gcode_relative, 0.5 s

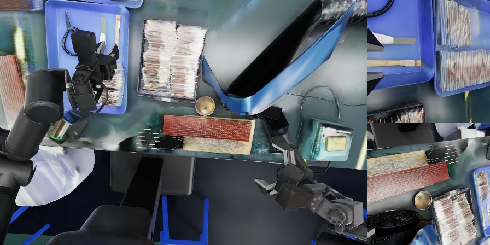R 210 -395 233, 15 52 -84, 96 -26 0, 104. L 485 79 77, 58 -4 -81, -8 -100 -1, 29. Camera 447 -154 797, -25 -2 -97, 7 -100 1

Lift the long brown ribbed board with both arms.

T1 G91 G1 X0.0 Y0.0 Z0.0 A0.0 B0.0 C0.0 S104.4
T2 G91 G1 X-21.3 Y56.0 Z28.6 A-0.2 B-0.9 C2.2 S100.6
